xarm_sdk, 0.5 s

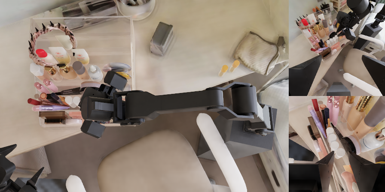R 219 65 144, 51 39 -77, 71 -70 12, 29. L 94 258 292, 42 -65 -63, -84 -54 0, 86. Camera -53 5 1179, 22 -8 -97, -34 -94 0
right.set_servo_cartesian([219.2, 65.3, 144.1, 171.0, -39.2, 51.2])
right.set_gripper_position(289)
left.set_servo_cartesian([94.3, 257.5, 291.8, -179.9, -50.7, -57.4])
left.set_gripper_position(850)

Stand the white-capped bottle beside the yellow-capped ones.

right.set_servo_cartesian([224.7, 67.3, 121.2, 171.0, -39.0, 51.4])
right.set_gripper_position(293)
left.set_servo_cartesian([95.5, 255.6, 289.5, -180.1, -49.4, -57.5])
